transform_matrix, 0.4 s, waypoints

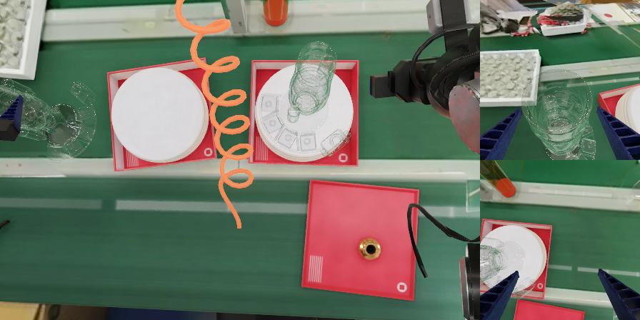R 516 -202 252, 45 7 -89, 11 -99 -3, 103. L 494 537 219, 87 -7 -49, -8 -100 0, 99. Camera 306 7 852, 12 10 -99, 2 -99 -10
right matrix: 0.884 0.112 0.454 0.516 0.088 -0.993 0.075 -0.202 0.459 -0.026 -0.888 0.252; gripper: 0.103
left matrix: 0.490 -0.085 0.868 0.494 -0.045 -0.996 -0.072 0.537 0.871 -0.003 -0.492 0.219; gripper: 0.099

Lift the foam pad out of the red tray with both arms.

right matrix: 0.963 0.135 0.234 0.394 0.131 -0.991 0.029 -0.116 0.236 0.003 -0.972 0.277
left matrix: 0.502 -0.083 0.861 0.451 -0.041 -0.997 -0.072 0.540 0.864 0.001 -0.503 0.238; gripper: 0.103
